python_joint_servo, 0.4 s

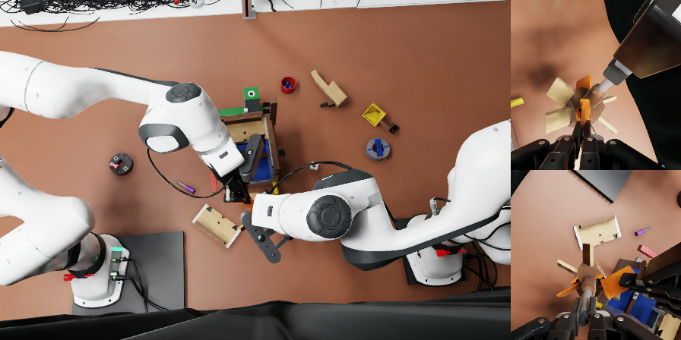R joints 103 -15 -11 -136 -25 133 -17, 36 -9 305, 24 24 -94, 78 52 33, 13. L joints -147 -55 73 -140 33 130 9, 87 46 278, -40 -31 -86, -90 31 31, 6. Camera -165 28 1171, 35 -1 -94, -6 -100 -1
right.servo_j([1.802, -0.261, -0.199, -2.377, -0.441, 2.314, -0.295])
right.gripper.move(0.013)
left.servo_j([-2.567, -0.958, 1.273, -2.450, 0.578, 2.272, 0.151])
left.gripper.move(0.006)

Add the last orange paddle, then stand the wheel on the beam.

right.gripper.move(0.000)
left.servo_j([-2.562, -0.937, 1.289, -2.472, 0.592, 2.332, 0.152])
left.gripper.move(0.000)
